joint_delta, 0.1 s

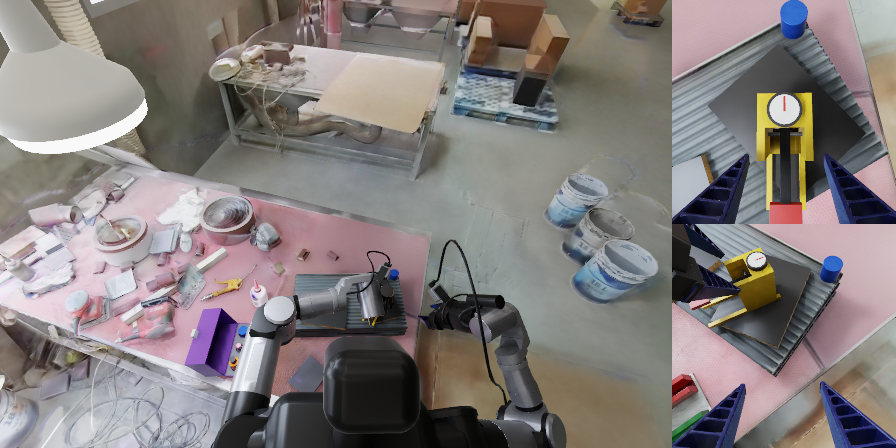R joints -13 -56 -19 -122 -76 87 -101, 398 -294 250, 52 39 -76, 60 -80 0, 62. L joints -97 18 -75 -71 63 66 36, 480 -141 196, 46 -26 -85, -48 -88 0, 63. Camera -73 43 1234, 66 -3 -75, -2 -100 2

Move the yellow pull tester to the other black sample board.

R500500500500500500500501 L505478498551500477526501
